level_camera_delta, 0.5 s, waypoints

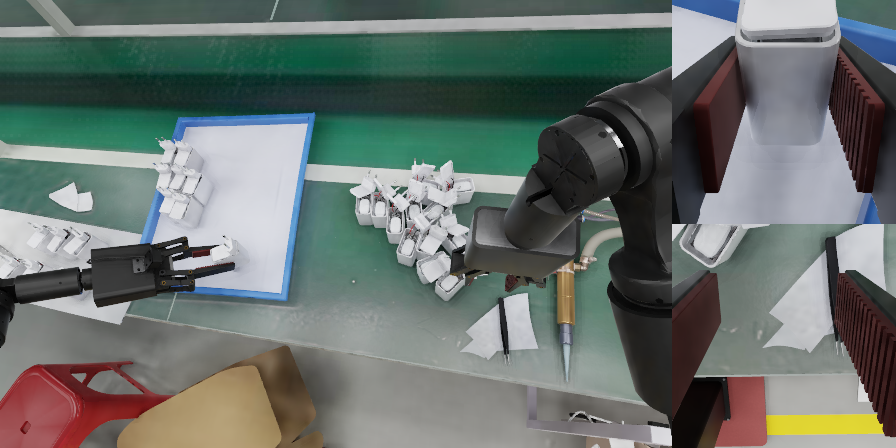R 110 613 174, -1 100 7, 98 2 -20, 48. L -346 698 266, 84 47 28, 31 1 -95, 30. Camera 765, -17 90 41, 98 18 0

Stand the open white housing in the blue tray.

R542545505500483497502 L459539520499499500496
